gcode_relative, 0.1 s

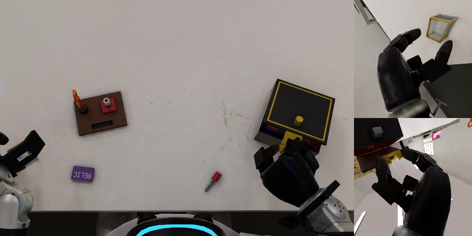R 204 -227 96, 76 -32 -57, 40 92 2, 37, tips 4 61 132, 2 108 128, -40 44 61. L 223 333 58, 15 -20 -97, -82 -57 -1, 57, tips -6 -52 133, -7 -119 135, -41 -42 56. Camera 0 -15 874, 34 0 -94, -2 -100 -1

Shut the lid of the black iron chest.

T1 G91 G1 X0.0 Y-0.4 Z-2.5 A-0.1 B-0.2 C0.0 S27.1
T2 G91 G1 X0.0 Y0.0 Z0.0 A0.0 B0.0 C0.0 S53.8
